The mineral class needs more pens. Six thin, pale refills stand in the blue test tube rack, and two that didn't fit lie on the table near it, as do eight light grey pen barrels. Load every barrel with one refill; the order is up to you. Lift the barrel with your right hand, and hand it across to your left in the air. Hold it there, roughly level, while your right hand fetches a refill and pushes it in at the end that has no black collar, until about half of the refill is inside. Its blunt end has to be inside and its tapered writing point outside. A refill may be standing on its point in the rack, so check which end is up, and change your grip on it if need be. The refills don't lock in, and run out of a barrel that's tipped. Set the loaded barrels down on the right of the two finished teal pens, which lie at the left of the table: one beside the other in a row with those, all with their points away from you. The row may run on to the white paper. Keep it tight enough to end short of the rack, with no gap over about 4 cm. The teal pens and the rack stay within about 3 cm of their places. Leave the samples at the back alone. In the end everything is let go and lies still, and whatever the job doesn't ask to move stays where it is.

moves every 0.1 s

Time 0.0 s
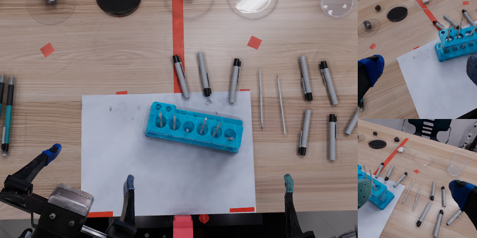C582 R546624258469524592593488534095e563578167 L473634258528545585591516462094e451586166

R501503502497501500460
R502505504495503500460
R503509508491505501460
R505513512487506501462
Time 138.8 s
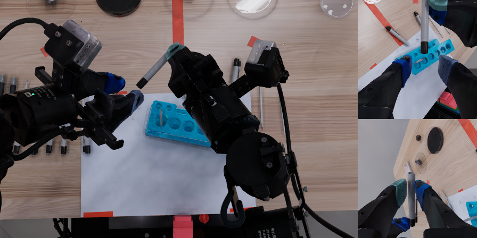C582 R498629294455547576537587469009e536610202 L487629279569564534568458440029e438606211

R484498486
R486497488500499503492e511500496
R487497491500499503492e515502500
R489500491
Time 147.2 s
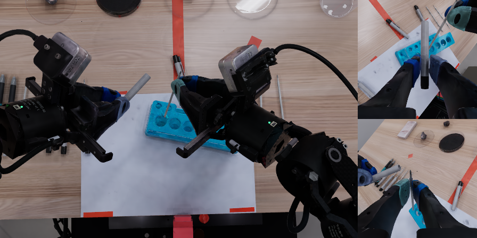C582 R499629284426540555568547557002e570605212 L484630276569565533568458440009e436605207

R510496518485506509498
R509497518485506508498
R509497518485506508498
R507498517485506509498
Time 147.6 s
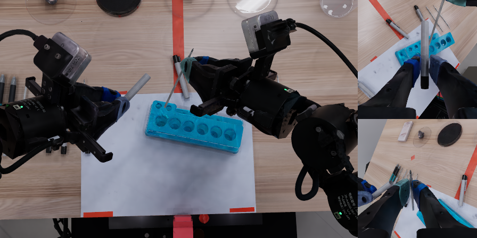C582 R502628290425544550564566538002e568606216 L484630276569565533568458440009e436605207

R507499517485506508498
R506500516484506508498
R506500516485506509498
R506501516485506509498e480507511
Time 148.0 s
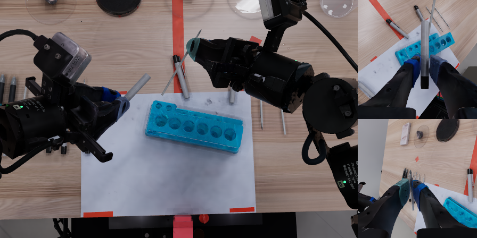C582 R503628295424546546559579519002e565607221 L484630276569565533568458440009e436605207

R506502515484506509498e477507511
R506500516484506510498
R507500515484506509498
R507500515484506509498e483501515
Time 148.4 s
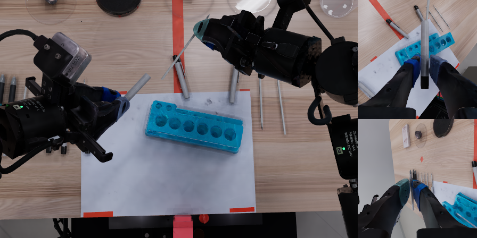C582 R506629301422547541548587491002e558609227 L484630276569565533568458440009e436605207

R506500514484506509498e480501516
R504500510491504506498
R503500507492503505498
R502501506488504507498
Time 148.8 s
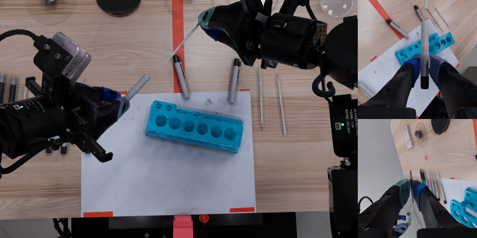C582 R507630304420547538541588476002e553609230 L484630276569565533568458440009e436605207

R500499503492503505498e485501505
R497499498497501502498e484503498
R494498496
R496501494
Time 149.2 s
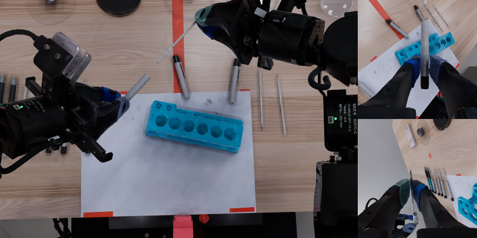C582 R506629304419546536536588469002e549609231 L484630276569565533568458440009e436605207

R496502494
R496501495
R498501497
R500501499
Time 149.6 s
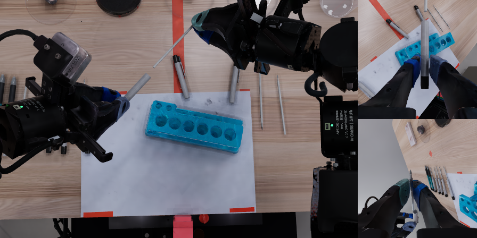C582 R504629303419546536536588469002e548610229 L484630276569565533568458440009e436605207

R501502499
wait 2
R499502498
R498503497
R497502496
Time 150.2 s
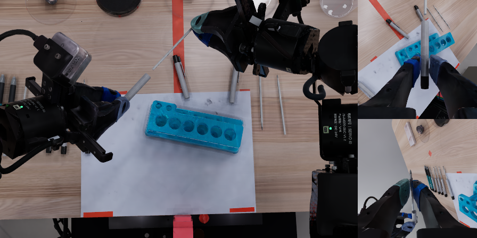C582 R504629302419546536536588469002e548610229 L484630276569565533568458440009e436605207

R497501497
R498500498
hold
hold
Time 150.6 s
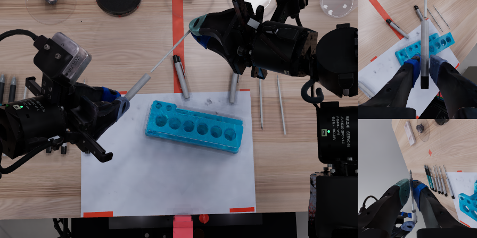C582 R504630301419546536536588469002e548610228 L484630276569565533568458440009e436605207

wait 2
R499501499
R497501497
R496500496
R497500496
R496500496
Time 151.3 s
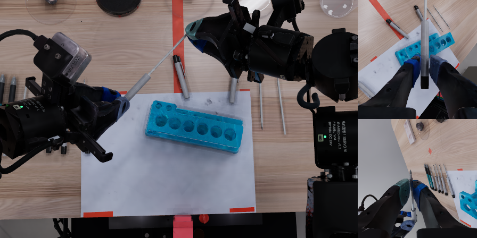C582 R502630300419546536536588469002e547611227 L484630276569565533568458440009e436605207

R495500495
R496500496
R498500498
hold
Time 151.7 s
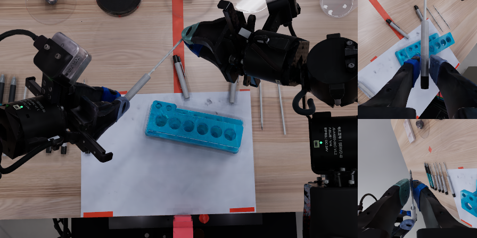C582 R501630298419546536536588469002e547611225 L484630276569565533568458440009e436605207

hold
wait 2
R496500495
R492500491
R486500485
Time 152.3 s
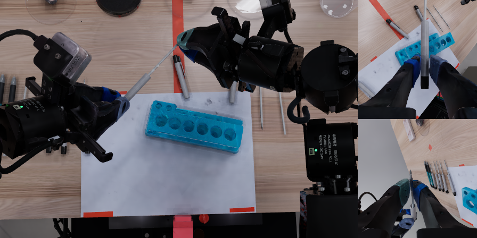C582 R499630296419546536536588468002e546612223 L484630276569565533568458440009e436605207

R484499483
R485499483
R488499487
R494500493500500500518
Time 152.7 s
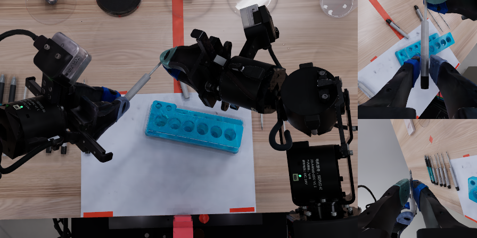C582 R494630290419546536536588468005e544612218 L484630276569565533568458440009e436605207

R498499498500500500518
R509496499500501500513e511500499
R517493498e515500498
R530498496501499493500 L498503500501498501492
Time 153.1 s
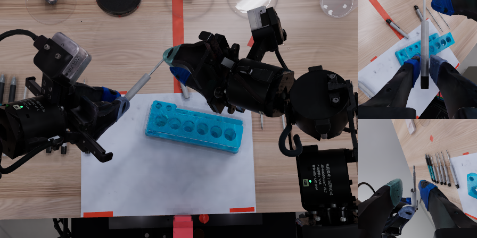C582 R497628289419547536537588468020e547612217 L483630276568565534569458441009e436605207

R536502495500497488500 L496505499501495503492
R525501498501498491500 L497504498500496502492
R515509501501498489500 L495507497502493503492
R513517501501496484500e507498506 L490513497503488506492
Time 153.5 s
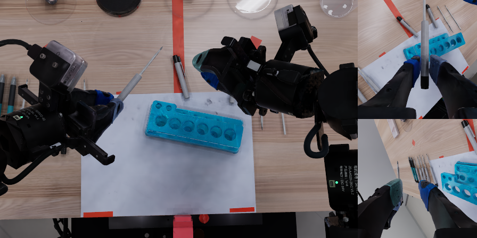C582 R506630288426557535549582470020e553611217 L481632276562567540575463445009e436605203

R514521500500496480500e508498508 L489518492502486507492
R514521500500496480500 L488519492503485507492
R514521500501495480500 L488520492503484507492
R515522501500495480500 L488520491502484508492
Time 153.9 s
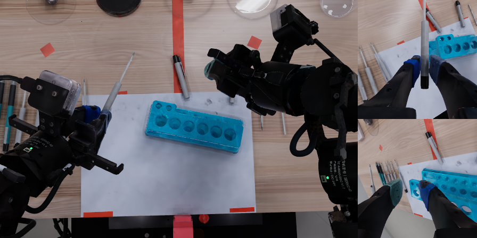C582 R512640288443576531572564474020e557610220 L475640274543571555589476462009e441604193

R515522501500495480500 L489520491502485507492
R515522501500496480500e499500506 L490520491502485507492
R514522501500496481500e494501505 L489526491502484508492
R511522500500495482500 L489532491502484507492
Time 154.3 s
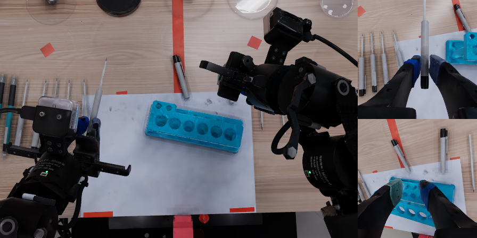C582 R519651288469591529591537480020e557610223 L468648272516571568599491485009e448603185

R509520500500495483500 L493535491500487505492
R507516500500497486500 L496532492499491504492
R506511501500498490500e488503501 L497526495500493503492
R504508501500498493500e486503498 L498520497500495503492
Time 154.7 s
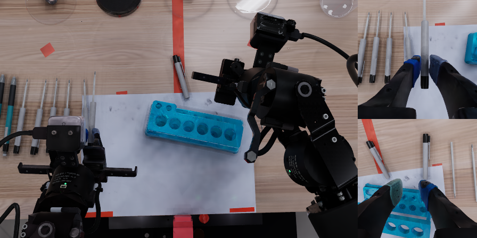C582 R522656288486594530597519485020e555610225 L466659269503571570600498498009e454604183

R503511499499499493500 L499516498500496502492
R505513498499498492500 L500512500501497501492
R503510499499498493500 L501510500
R503507501500499493500e489502500 L501508500500498501492
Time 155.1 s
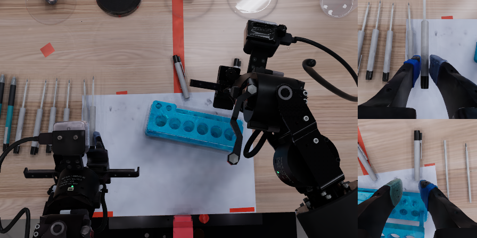C582 R524661287494596528599510487020e553611225 L465664269499571570600499502009e456605184

R502506502500499494500e487502499 L501507500
R501507499499499496500 L502504500e495501504
R504509498499499495500 L501502501e493501504
R503507499499499495500 L501500502
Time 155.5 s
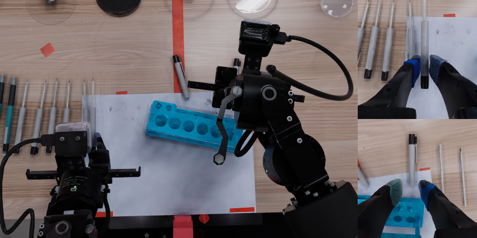C582 R525663288502596529599502488020e549611225 L465665268497571570600500503009e455605184

R500504499
hold
R501499502
R501499502
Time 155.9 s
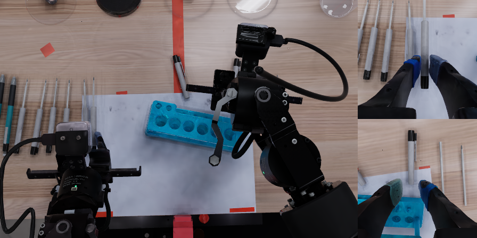C582 R525664287504596528599500489020e549611225 L465665269497571571600500503009e455605185

R501499502
hold
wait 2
R499509500 L501507500
R497518500500501500500 L503514500
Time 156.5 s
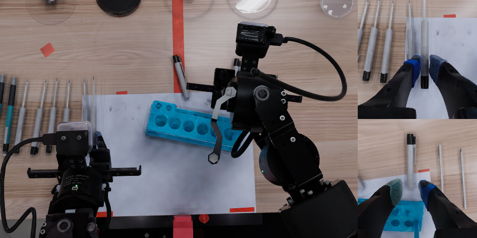C582 R525666288504595530599499488020e548611225 L465667269497570571600501503009e456606185

R496523497 L503519499
R498523497 L503519499
R499516497 L502513499
R499509498 L502507500
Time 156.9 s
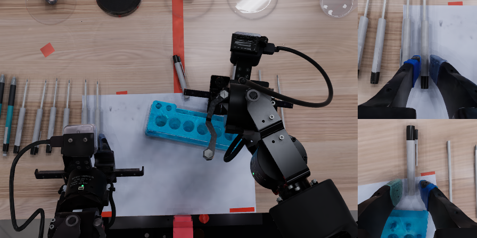C582 R525673288505596529599499488020e546611225 L466673269497570571600501504009e457607188

R499504500500501501480 L502502501500500500514
R499502500500501501480 L502502499e494500502
R500501498500500500492 L502502498e494500502
R500501498499500500492 L500501499499501500492
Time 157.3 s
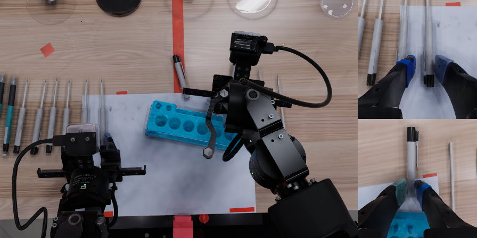C582 R524674288504596529599500487009e545611225 L466673269497570571600501504021e456607188

R500492499500500500492 L500493499499500500491
R500483499500499500492 L499485499500499500495
R499480500503494498492 L500472500501501499516
R499482499506489497492e506501489 L501465499500503499517
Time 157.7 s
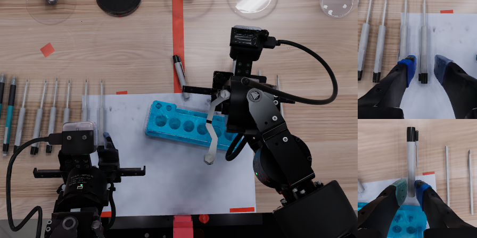C582 R524667289504595532600498493009e547611224 L467666269499571570600500502024e454606186

R498487497505490498492e504502489 L501468501500502499510
R497487496505488498492 L507471500499507495500
R498483498507484496492 L512470499498513492500
R496481497508482496492 L512470500498516492500
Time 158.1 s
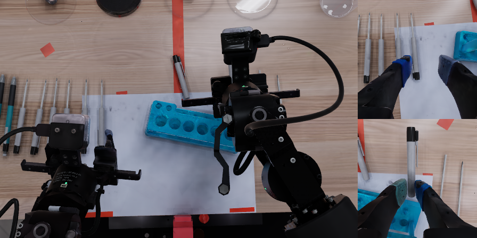C582 R523661288500591541599494512009e551611221 L470654269513573567599492490029e448603184

R496481497508482496492 L513473500497516491500
R496481497508482495492 L513475500497516491500
R496480497509482496492 L513474502498516492500
R496481497509482496492 L513473503498516492500
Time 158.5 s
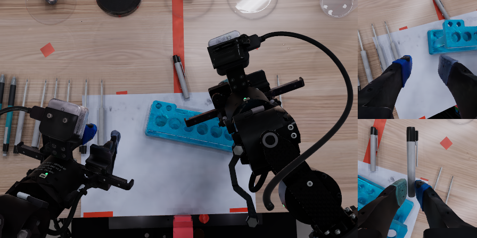C582 R521653288494585552592486535009e559610219 L475645268537573557592478468029e440601188

R496483497509482496492 L514473502498516491500
R494485498508482496492 L513474502499516491500
R494486498508482495492 L513475501498516492500
R493488499509482496492 L511476502498515493500
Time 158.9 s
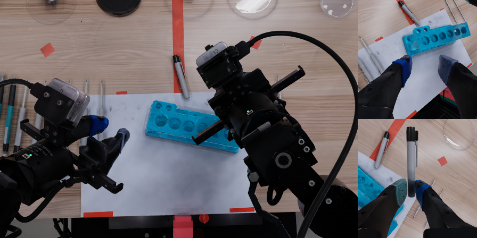C582 R519647288484579559580475555009e565608218 L481635268559568543579464450029e434600194

R492490499509482496492 L510477502498514493500
R492492499508482495492 L507484501498510495500
R491493499508482496492 L504490501499507497500
R492491501509483496492e510495499 L503496499499504498500
